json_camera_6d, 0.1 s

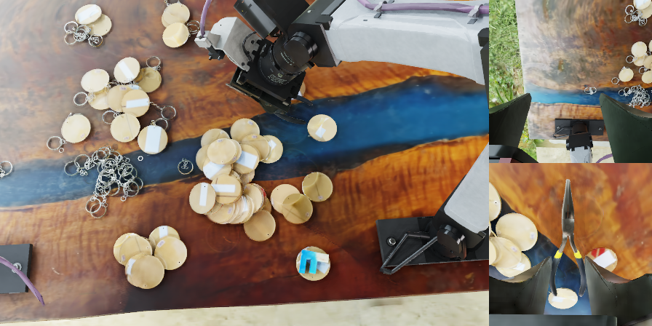R 46 -113 764, -34 16 93, 36 -89 29, 41. L -503 -193 495, -6 -19 98, 100 -7 4, 87. Camera 715, 0 -34 -94
{"right": {"position": [0.046, -0.113, 0.764], "rotation": [-0.870, -0.427, -0.248, 0.356, -0.890, 0.286], "gripper": 0.041}, "left": {"position": [-0.503, -0.193, 0.495], "rotation": [-0.061, -0.979, -0.196, 0.996, -0.072, 0.045], "gripper": 0.087}}

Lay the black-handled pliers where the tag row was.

{"right": {"position": [0.045, -0.099, 0.776], "rotation": [-0.883, -0.407, -0.232, 0.324, -0.889, 0.324], "gripper": 0.028}, "left": {"position": [-0.503, -0.193, 0.495], "rotation": [-0.061, -0.978, -0.197, 0.996, -0.071, 0.044], "gripper": 0.087}}
